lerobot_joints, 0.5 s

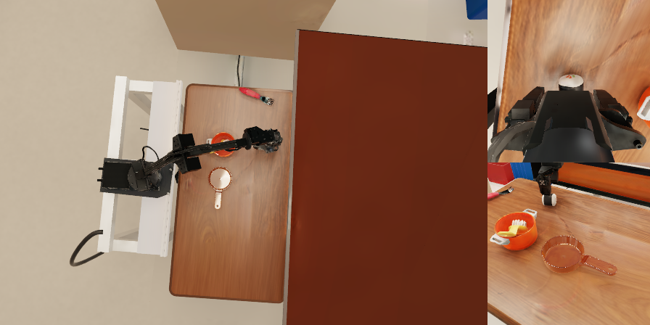R joints 19 38 -18 1 72 91, 402 135 58, 1 -1 -100, -96 -27 -1, 55. Camera 328 -37 1300, 0 8 -100, 100 6 0
{"j1.pos": 18.8, "j2.pos": 38.4, "j3.pos": -18.4, "j4.pos": 1.5, "j5.pos": 71.8, "j6.pos": 91.5, "grip.pos": 98}

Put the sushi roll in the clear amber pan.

{"j1.pos": 19.4, "j2.pos": 38.4, "j3.pos": -18.6, "j4.pos": 2.3, "j5.pos": 72.1, "j6.pos": 91.3, "grip.pos": 100}
